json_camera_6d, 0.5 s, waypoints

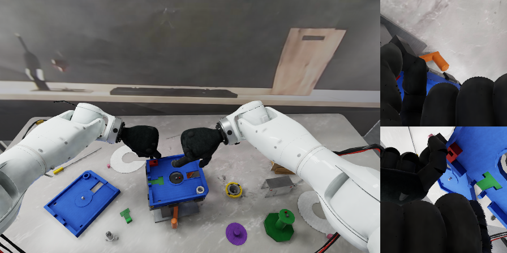R -7 102 668, -25 69 68, 96 6 29, 67, tips -23 -108 192, -6 -194 204, 2 -129 114, 45 -151 89, 21 -128 75. L -137 108 735, 7 70 71, 98 -19 9, 9, tips -14 151 199, -16 159 187, -16 130 115, -2 131 104, 11 127 97. Camera 711, 1 -72 -70
{"right": {"position": [-0.007, 0.102, 0.668], "rotation": [-0.161, -0.719, 0.676, 0.955, 0.058, 0.289], "gripper": 0.067, "thumb": [-0.023, -0.108, 0.192], "index": [-0.006, -0.194, 0.204], "middle": [0.002, -0.129, 0.114], "ring": [0.045, -0.151, 0.089], "little": [0.021, -0.128, 0.075]}, "left": {"position": [-0.137, 0.108, 0.735], "rotation": [-0.195, -0.687, 0.700, 0.978, -0.190, 0.087], "gripper": 0.009, "thumb": [-0.014, 0.151, 0.199], "index": [-0.016, 0.159, 0.187], "middle": [-0.016, 0.130, 0.115], "ring": [-0.002, 0.131, 0.104], "little": [0.011, 0.127, 0.097]}}

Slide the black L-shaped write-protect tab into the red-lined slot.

{"right": {"position": [-0.008, 0.102, 0.668], "rotation": [-0.160, -0.720, 0.675, 0.956, 0.057, 0.288], "gripper": 0.069, "thumb": [-0.022, -0.108, 0.192], "index": [-0.005, -0.193, 0.203], "middle": [0.002, -0.129, 0.114], "ring": [0.045, -0.151, 0.089], "little": [0.021, -0.128, 0.075]}, "left": {"position": [-0.125, 0.105, 0.737], "rotation": [-0.196, -0.688, 0.699, 0.978, -0.192, 0.085], "gripper": 0.000, "thumb": [-0.015, 0.152, 0.199], "index": [-0.017, 0.159, 0.187], "middle": [-0.016, 0.130, 0.115], "ring": [-0.002, 0.131, 0.104], "little": [0.011, 0.127, 0.097]}}
